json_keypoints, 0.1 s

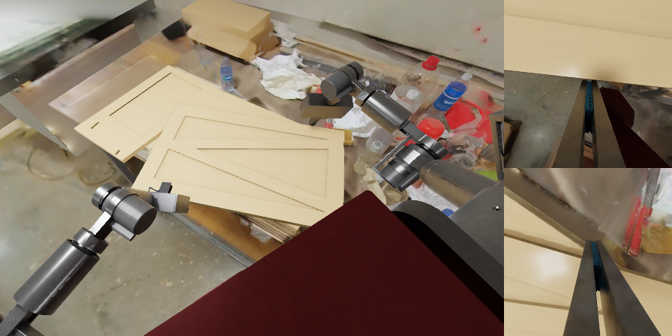R 463 -570 146, 33 -9 -94, -48 -88 -8, 0. L 424 -11 134, 26 -29 -92, -63 -78 6, 0. Base. Head -31 57. Camera 47 -42 803, 46 -29 -84, -53 -85 1
{"right": {"points": [423.6, -559.1, 258.9, 467.8, -561.5, 146.9, 458.3, -579.0, 145.3]}, "left": {"points": [392.9, 23.5, 245.1, 417.8, -18.6, 135.1, 430.4, -3.1, 133.8]}, "base": [0.0, 0.0, 0.000], "head": [-0.549, 0.999]}

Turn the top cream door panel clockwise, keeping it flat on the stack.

{"right": {"points": [415.5, -556.2, 259.5, 456.8, -557.8, 146.4, 447.2, -575.3, 144.9]}, "left": {"points": [398.5, 28.3, 244.9, 425.2, -13.2, 135.0, 437.7, 2.3, 134.0]}, "base": [0.0, 0.0, -0.001]}
